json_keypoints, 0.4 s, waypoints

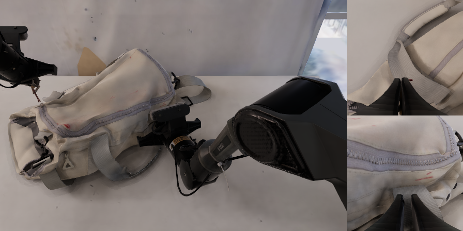R 477 19 47, 90 41 -16, 42 -91 1, 8. L 505 340 146, 58 8 -81, 9 -100 -4, 2. Camera -6 -36 471, 76 3 -65, 3 -100 -1
{"right": {"points": [369.3, -30.8, 66.6, 471.0, 31.3, 46.8, 482.8, 5.7, 47.0]}, "left": {"points": [435.4, 329.9, 242.8, 506.3, 328.6, 145.4, 504.3, 350.7, 146.2]}}

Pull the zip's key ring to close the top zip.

{"right": {"points": [368.1, -32.5, 62.3, 469.4, 29.2, 39.3, 481.0, 4.1, 39.5]}, "left": {"points": [438.9, 334.8, 249.7, 513.7, 335.0, 155.3, 511.9, 354.9, 156.0]}}
